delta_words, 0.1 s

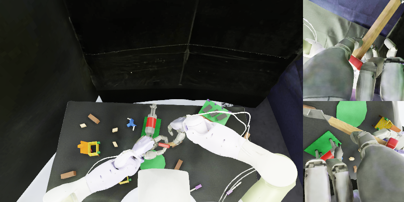R 123 1044 351, -12 94 -32, 18 -30 -94, 33, tips -42 -82 196, -38 -121 194, -18 -81 94, 4 -77 91, 19 -89 78. L 83 1035 310, 95 31 8, 5 -38 92, 14, tips -39 90 191, -38 112 191, -19 77 97, 5 76 97, 19 85 80. Camera 1285, 1 88 48, 100 -1 0

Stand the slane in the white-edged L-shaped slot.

R right 0 tipaway 0 open 2t500499500i500501500 L left 4 down 5 away 4 tipnear 6 ccw 3 tipright 3 close 14i500500500
